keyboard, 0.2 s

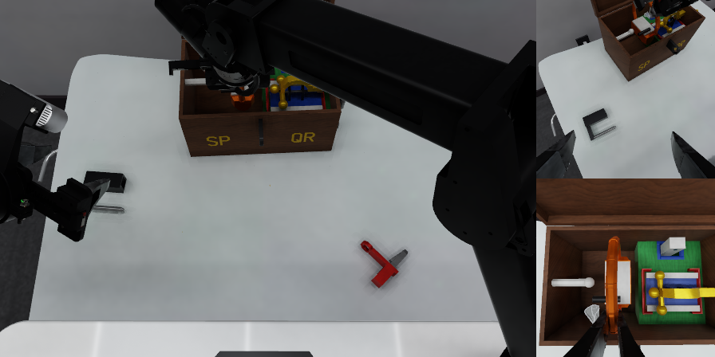R -40 526 414, -2 86 50, 100 -1 5, 9. L -224 469 233, 38 70 60, 87 -4 -50, 87. Camera 691, 0 90 43, 100 0 0

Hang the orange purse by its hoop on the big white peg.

R> a1 f20 w1 x9 L> a1
